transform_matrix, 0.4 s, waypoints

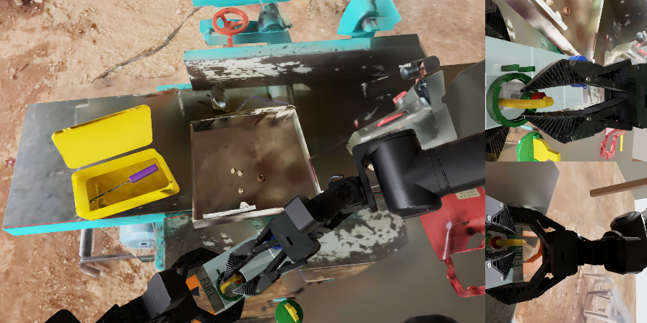R 286 -8 93, -4 89 -46, 100 4 -1, 21. L 306 -25 32, 3 -87 -50, -100 -3 -1, 86. Camera 173 34 757, 42 -23 -88, -48 -88 0
right matrix: -0.008 0.999 -0.039 0.286 0.456 0.038 0.889 -0.008 0.890 -0.011 -0.456 0.093; gripper: 0.021
left matrix: 0.011 -0.999 0.030 0.306 -0.497 -0.031 -0.867 -0.025 0.868 -0.005 -0.497 0.032; gripper: 0.086

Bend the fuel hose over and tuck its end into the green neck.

right matrix: -0.011 0.999 -0.031 0.283 0.482 0.032 0.876 -0.035 0.876 -0.005 -0.482 0.114; gripper: 0.041
left matrix: 0.010 -0.999 0.030 0.306 -0.498 -0.031 -0.867 -0.025 0.867 -0.006 -0.498 0.032; gripper: 0.045
